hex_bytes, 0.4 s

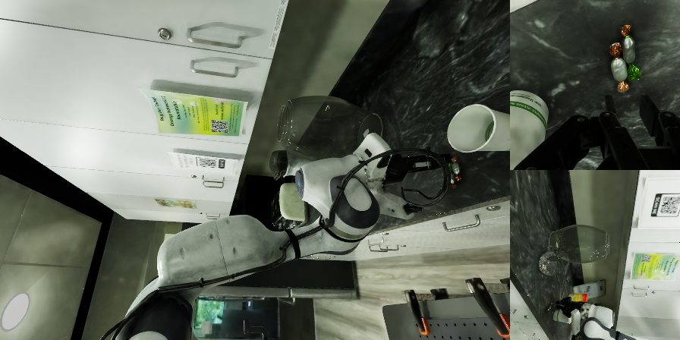R -401 504 330, 12 97 20, -86 0 51, 31. Camera 552, -83 13 53, 16 99 0

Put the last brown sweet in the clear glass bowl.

819817904800800800A42
